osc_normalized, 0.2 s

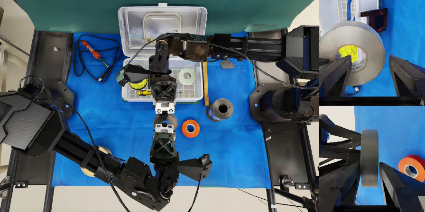R -62 -4 197, -68 -1 -73, 73 2 -68, 19. L -110 -6 166, 70 -6 -71, -71 1 -71, 38. Camera -139 10 680, 21 0 -98, 1 -100 0

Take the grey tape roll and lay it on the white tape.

[-0.003, 0.000, 0.003, 0.000, 0.000, 0.000, 1.00, -0.107, 0.045, 0.108, -0.002, 0.048, 0.001, -0.26]
